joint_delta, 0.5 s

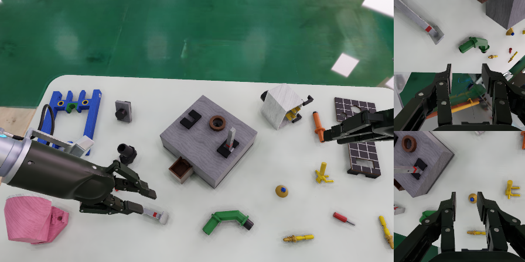R joints 122 -34 -73 71 -80 -83 107, 463 -259 223, 26 36 -90, 0 -93 -37, 29. L joints -102 43 75 -53 59 83 -119, 352 123 144, -7 -66 -75, 53 -66 53, 41. Camera 238 -3 651, 49 4 -87, 2 -100 -3

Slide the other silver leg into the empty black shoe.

R522503457500520519496502 L461550609518511452285499
